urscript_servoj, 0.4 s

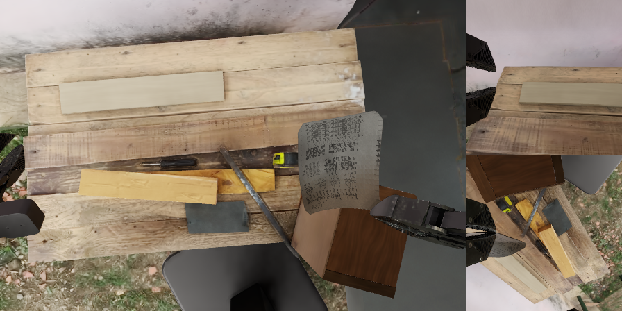R joints -62 -157 65 -132 -28 -57 48, 178 -349 380, 38 41 -83, 74 41 54, 2. L joints -97 54 -105 -124 5 46 -29, 567 115 206, 64 -29 -71, -65 29 -70, 24. Camera 305 -210 758, 7 -4 -100, -50 -87 0
servoj([-1.0799, -2.7387, 1.1306, -2.2976, -0.4815, -0.9874, 0.8360]) # right
rq_move(249) # right
servoj([-1.6882, 0.9404, -1.8248, -2.1722, 0.0883, 0.8097, -0.5076]) # left
rq_move(191) # left

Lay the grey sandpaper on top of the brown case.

servoj([-1.1489, -2.8803, 1.2651, -2.2561, -0.4610, -1.1837, 0.9077]) # right
rq_move(255) # right
